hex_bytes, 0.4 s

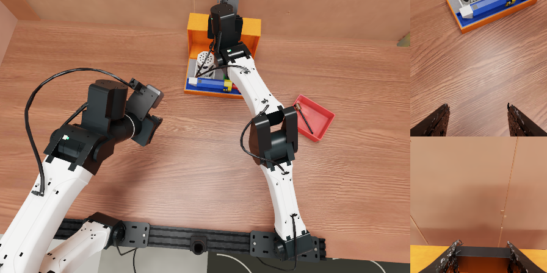R 70 641 621, 8 35 93, 100 1 -9, 36. L -132 595 251, 35 77 53, 83 0 -55, 45. Camera 814, 1 95 32, 100 -1 0

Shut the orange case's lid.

7B882462A805818805A5A800800800800800800825
